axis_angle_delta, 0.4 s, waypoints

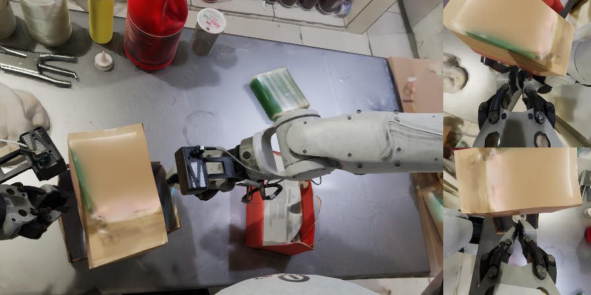R 305 89 197, -9 75 -66, 99 13 2, 0. L 261 273 208, 16 -66 -73, -82 -51 28, 0. Camera 139 210 857, 32 -30 -90, -7 -95 29

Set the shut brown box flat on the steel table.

right position: -0.3 1.2 -1.1; rotation: -0.05 1.00 -0.08 0.7
left position: 0.2 -1.2 -1.1; rotation: -0.25 0.83 -0.51 0.9
